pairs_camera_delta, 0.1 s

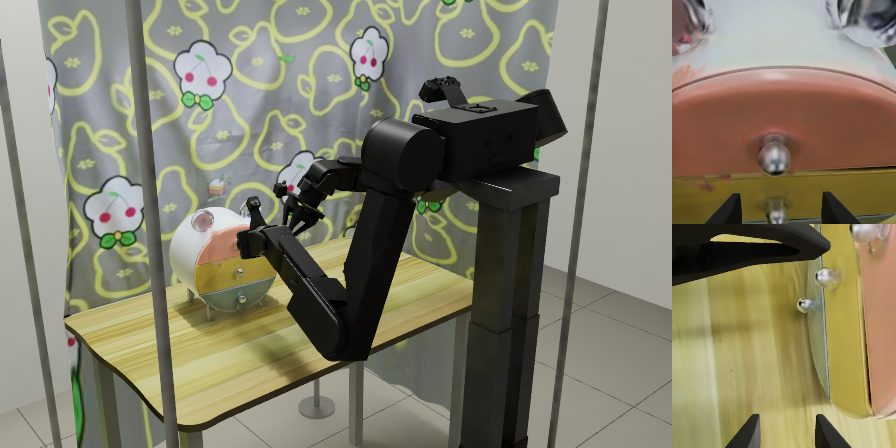R -120 23 1838, -53 84 12, -51 -43 74, 24. L -217 48 1796, -48 7 87, 86 -17 49, 34. Camera 878, 0 -94 -34

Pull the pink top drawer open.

R: position x=-8 y=-5 z=+7 rotation rx=-0.6 ry=+2.7 rz=+2.5 grip=+3 | L: position x=+0 y=+0 z=+0 grip=-1
